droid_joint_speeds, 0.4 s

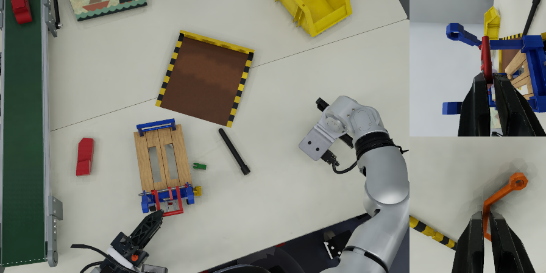R joints -65 -64 73 50 -17 -33 57, 313 -336 19, 9 -16 -98, 88 47 1, 6. L joints 3 40 6 -19 45 -52 -11, 237 69 132, 54 -84 -1, -2 0 -100, 7. Camera 78 37 947, 32 -11 -94, -33 -94 0

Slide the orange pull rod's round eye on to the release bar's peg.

[-0.08, -0.12, -0.02, -0.12, 0.08, -0.01, 0.15, 1.00, 0.00, 0.00, 0.00, 0.00, 0.00, 0.00, 0.00, 1.00]
